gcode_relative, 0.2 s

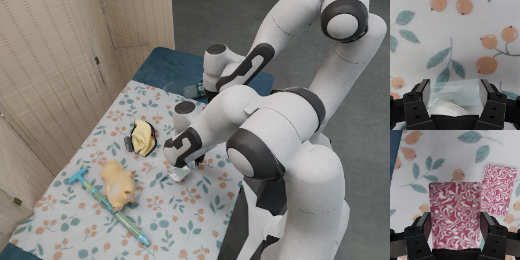R 397 -270 112, 0 0 -100, -23 97 0, 53. L 421 -24 54, -4 1 -100, -100 4 4, 53. Camera 220 535 1068, 18 -57 -80, -95 -30 0

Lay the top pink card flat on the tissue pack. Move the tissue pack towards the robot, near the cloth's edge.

T1 G91 G1 X0.1 Y0.3 Z-0.8 A0.0 B0.0 C0.0 S42.4
T2 G91 G1 X-19.9 Y-7.4 Z-0.2 A0.2 B-0.3 C-0.4 S43.2
